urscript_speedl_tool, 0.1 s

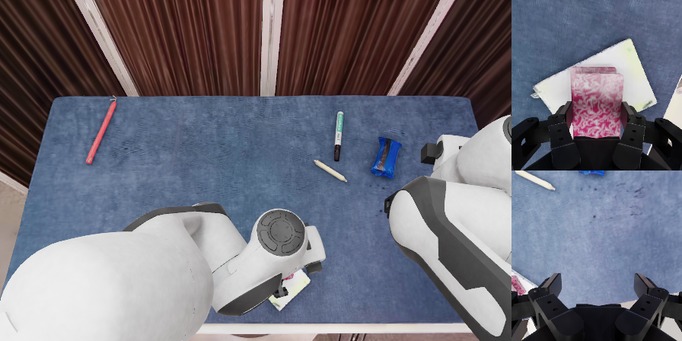R 310 682 198, 0 100 0, 98 0 -19, 85. L 39 834 129, 0 100 0, 25 0 -97, 54. Camera 884, 1 91 40, 100 -1 0

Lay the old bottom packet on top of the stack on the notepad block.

speedl(in_tool([0.000, 0.000, 0.000, 0.00, 0.00, 0.00]), a=5) # right
rq_move(0) # right
speedl(in_tool([-0.002, -0.002, 0.024, 0.00, 0.00, 0.00]), a=5) # left
rq_move(214) # left
